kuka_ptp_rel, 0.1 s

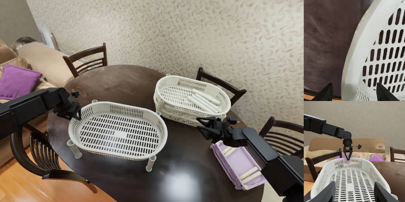R joints -53 75 65 -72 -50 68 -47, 406 -374 306, 37 91 18, 92 -38 0, 44. L joints 85 -28 -103 57 111 10 -71, 582 193 143, -5 -22 -97, -25 -94 23, 49. Camera 103 -52 776, 67 -20 -71, -15 -98 14

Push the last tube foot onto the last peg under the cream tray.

R: GRIP(43.8)
L: PTP_REL {A1 1.91, A2 -1.38, A3 0.10, A4 2.81, A5 0.41, A6 1.81, A7 -1.09}
L: GRIP(50.0)
